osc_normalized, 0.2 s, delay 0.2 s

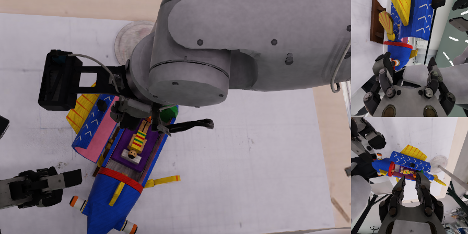R 332 108 261, 7 16 -98, 99 -16 4, 27. L 232 178 174, 20 -95 -24, 1 -24 97, 89. Camera 147 199 852, 26 -28 -92, -8 -96 27

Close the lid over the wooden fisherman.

[0.025, 0.026, 0.004, 0.028, 0.002, -0.213, 0.55, 0.000, 0.000, 0.000, 0.000, 0.000, 0.000, -0.49]
